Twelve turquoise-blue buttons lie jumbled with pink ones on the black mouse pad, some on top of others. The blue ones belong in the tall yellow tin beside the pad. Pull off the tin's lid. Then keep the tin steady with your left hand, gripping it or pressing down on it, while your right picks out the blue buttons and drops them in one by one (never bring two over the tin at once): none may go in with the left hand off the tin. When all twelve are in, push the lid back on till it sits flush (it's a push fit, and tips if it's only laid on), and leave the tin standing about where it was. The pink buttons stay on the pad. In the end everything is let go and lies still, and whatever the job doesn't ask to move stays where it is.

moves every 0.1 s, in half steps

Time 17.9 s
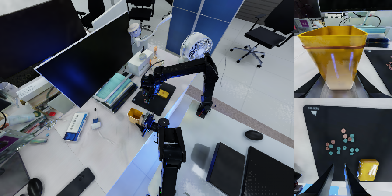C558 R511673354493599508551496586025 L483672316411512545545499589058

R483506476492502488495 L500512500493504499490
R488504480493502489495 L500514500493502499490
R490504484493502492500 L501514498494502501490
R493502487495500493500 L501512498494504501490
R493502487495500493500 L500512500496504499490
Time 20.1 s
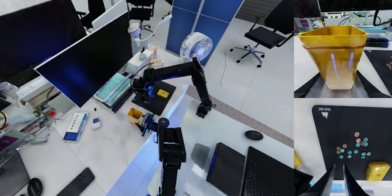C558 R505674349503600503551496586021 L483672316411513545545499589058

R505500497 L503512500494504501490
R503500497 L503512500494504501490
R503498497 L502512501494502501490
L500512500496502499490
L501512498494504498490
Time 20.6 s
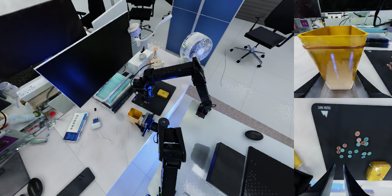C558 R505674349503600502551497586021 L483672316411512545545499589058

L503512500493504499490
L502514501493504499490
L502512501494502501490
L503512500494504501490
L503512500494504501490
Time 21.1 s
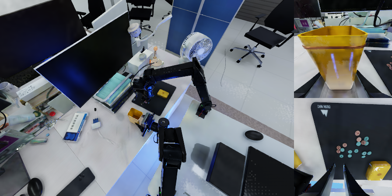C558 R505674349503600502551497586021 L483672316411512545545499589058

L502512501496504499490
L502512501494504498490
L502512501493504499490
L502514501494504501490
L502512501494504501490
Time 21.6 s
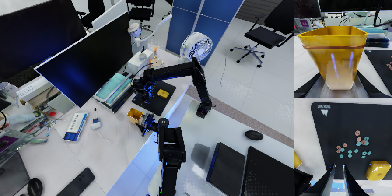C558 R505674349503600502551497586021 L483672316411512545545499589058

L502512501496504499490
L502512501494504498490
L502512501493504499490
L502514501493504499490
L502512501494504501490
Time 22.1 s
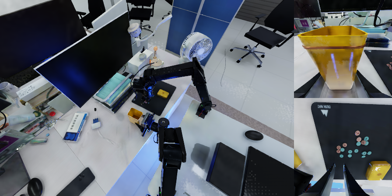C558 R505674349503600502551497586021 L483672316411513545545499589058

L503512500494504501490
R500506503 L502512501494504501490
R502512501 L502512501496504499490
R502516501 L502512501494504498490
R500516503 L502512501494504498490
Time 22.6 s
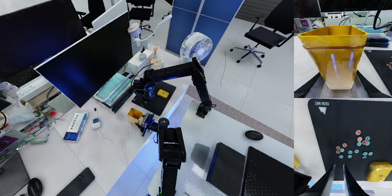C558 R506676349504600502551496586021 L483672316411513545545499589058

R499516504501500498500 L502514501493504499490
R501518506 L501514498494504501490
R502522504 L502512501494504501490
R503524505500500497500 L502512501496504499490
R502520507 L502512501494502498490
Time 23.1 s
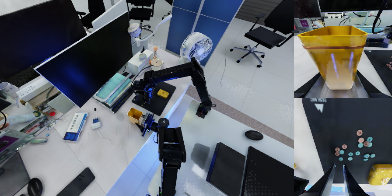C558 R506678349504600502551496586021 L483672316411513545545499589058

R501518506 L502512501493502499490
R500518503 L503514500494504501490
R502518501 L503512500494504501490
R502518501 L502512501494504501490
R502518501 L502512501494504498490
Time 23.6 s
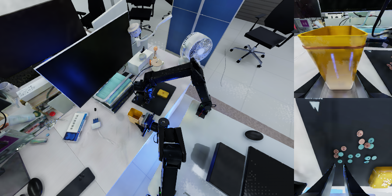C558 R506680349504600502552496586021 L483672316411512544545499589058

R502518501 L502512501494504498490
R502518501 L503514500493504499490
R500520503 L503512500494504501490
R500520503 L502512501494504501490
R500518503 L502512501494504501490
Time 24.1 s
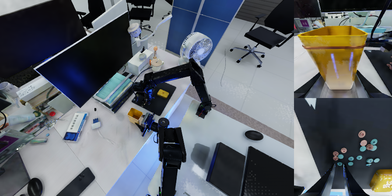C558 R506682349504600502552496586020 L483672316411512544545499589058

R502520501 L502512501494504501490
R500500500 L502512501496504499490
L502512501494504498490
L502512501494504498490
R503506500 L503514500493504499490
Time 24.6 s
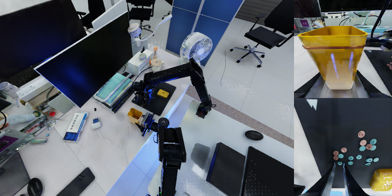C558 R506682349504600502552496586020 L483672316411513544545499589058

R503506500 L503514500494504501490
R500506503 L502512501494504501490
R498506506 L502512501494504501490
R499506504498498499485 L502512501494504498490
R500506503498498499485 L502512501494504498490
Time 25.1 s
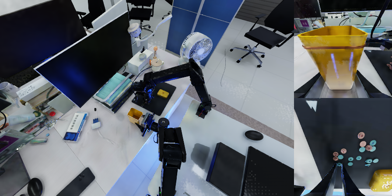C558 R506682350504600502551497586011 L483672316411513544545499589058

R502506501500498497494 L502514501493504499490
R502504501 L503512500494504501490
R502504501 L503512500494504501490
R502504501 L502512501494504501490
R498470499 L502512501494504501490
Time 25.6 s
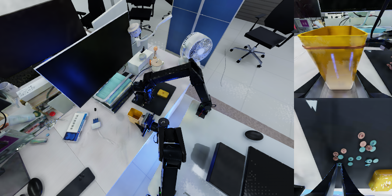C558 R505681350505600501551496586010 L483672316411512545545499589058

R497434495 L502512501496504499490
R499450494 L502512501494504498490
R505480497 L502512501493504499490
R506500499 L502514501493504499490
L502512501494504501490
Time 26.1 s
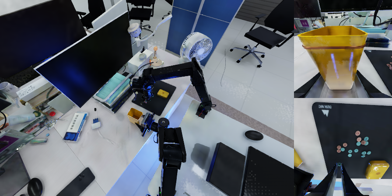C558 R505673349505600501550496586010 L483672316411513545545499589058

L502512501494504501490
L502512501494504501490
L502512501496504499490
L502512501496504499490
L502512501494504498490
L502512501493504499490
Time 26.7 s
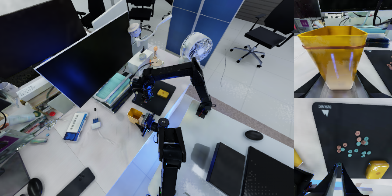C558 R505673349505600501550496586010 L483672316411513545545499589058

R488474480498502509490 L502514501493504499490
R476446460497502516490 L502512501494504501490
R464418440497500523490 L503512500494504501490
R459408433495500525490 L503512500496504499490
R457416426495500525490 L502512501496504499490
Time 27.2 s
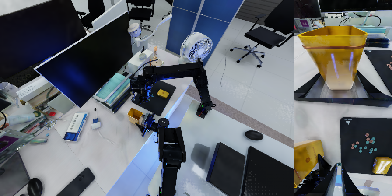C558 R497659338491600500550505586010 L483672316411512545545499589058

R455426422495502525490 L502512501493504499490
R456452423495502522490 L502512501493504499490
R459476430496502517490 L502514501493504499490
R459494436497502516490 L503514500494504501490
R471498463498502512490 L502512501494504501490
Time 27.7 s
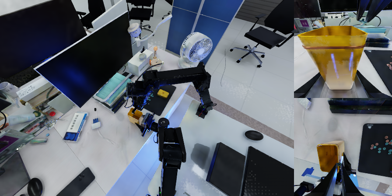C558 R488651320477597497549515586010 L483672316411512545545499589058

R473498470498502512490 L502512501496504499490
R470502468498502512490 L502512501494504498490
R475502474501502508514 L502512501494504498490
R486500486501500506514 L502514501493504499490
R492496504502502504510 L503514500494504501490
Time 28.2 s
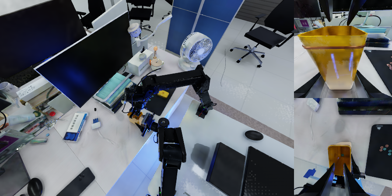C558 R484652314472596496548517586022 L483672316411513545545499589058

R493498505 L502512501494504501490
R495498503 L502512501496504499490
R495498503 L502512501494504498490
R509494528501500498500 L502512501493504499490
R522492552502500494500 L502514501493504499490
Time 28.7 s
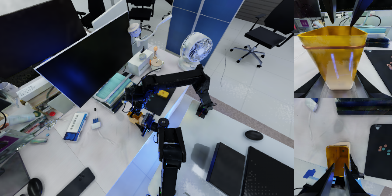C558 R485652317474596497549516585022 L483672316411513545545499589058

R535496567502500488500 L502512501494504501490
R541504567503498487500 L503512500494504501490
R538508554503496487500 L502512501494504501490
R535518549502496488500 L502512501496504499490
R534530551502496488500 L502512501496504499490
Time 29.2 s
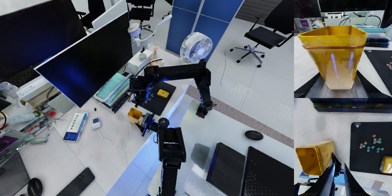C558 R494655333484599499552509585022 L483672316411512545545499589058

R531532548502496488500 L502512501494504498490
R525536546500496490500 L502512501493504499490
R524540543500496490500 L502514501494504501490
R523540542502498491500 L503512500494504501490
R523540539502498491500 L502512501496504499490
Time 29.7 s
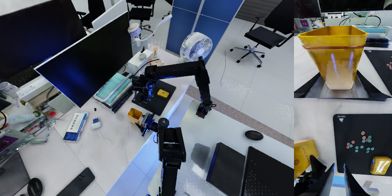C558 R502665344495600500552503585022 L483672316411512545545499589058

R521538538502496491500 L502512501494504498490
R518534535502496491500 L502512501493504499490
R514530530502496494500 L503514500493504499490
R512526523502498494500 L503512500494504501490
R510522519502498494500 L502512501494504501490
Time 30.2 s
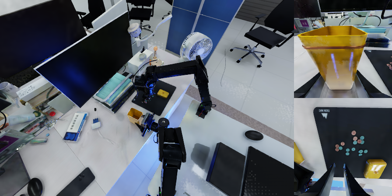C558 R506671351500600501552499585022 L483672316411513545545499589058

R509518515 L502512501496504499490
R508516512501498496500 L502512501496504499490
R507514511 L502512501493504499490
R507514511501498496500 L502512501493504499490
R506516512 L502512501493504499490
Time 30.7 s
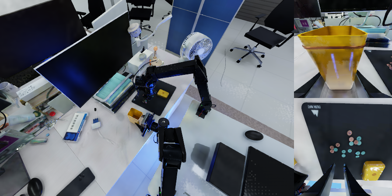C558 R508674353503600501552497586022 L483672316411513545545499589058

R507514511 L503514500494504501490
R505510507 L502514501496504499490
R502504504 L502512501496504499490
L502512501493504499490
L502512501493504499490
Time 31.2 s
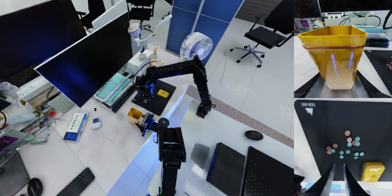C558 R508675354504600501552497586022 L483672316411512545545499589058

L502514501493504499490
L502512501494504498490
L502512501494504498490
L503514500494504501490
L503514500494504501490
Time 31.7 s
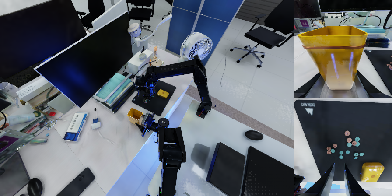C558 R508675354504600501551497586022 L483672316411512545545499589058

L502512501496504499490
L502512501494504498490
L502512501493504499490
L502514501493504499490
L503512500494504501490
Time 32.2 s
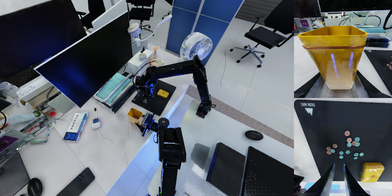C558 R508676354504600501551497586022 L483672316411513545545499589058

L502512501494504501490
R502524504500500497500 L502512501496504499490
R501546508 L502512501496504499490
R499540507 L502512501493504499490
R497522503 L502512501493504499490
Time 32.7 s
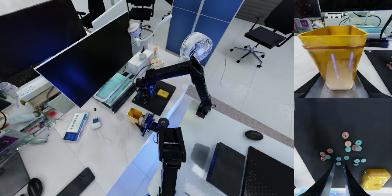C558 R509682355506600501551496586022 L483672316411512545545499589058

R496512499 L502514501493504499490
R498508499500500500483 L502512501496504499490
R498506499500500500483 L502512501496504499490
R502506504503500500492 L502512501494504501490
R503506505 L502512501494504501490
